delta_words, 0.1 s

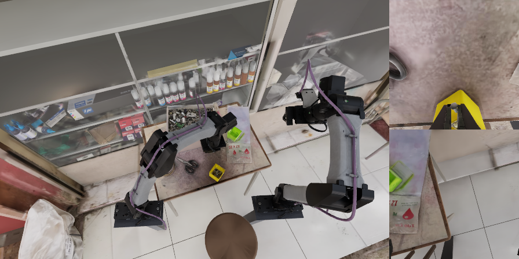R 402 637 434, -3 89 45, 100 1 5, 90. L 78 839 384, 1 100 -1, 97 0 24, 4. Camera 947, 0 86 51, 100 0 0

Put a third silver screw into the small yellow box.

R right 0 L right 12 up 6 near 36 tipaway 1 ccw 2 close 4
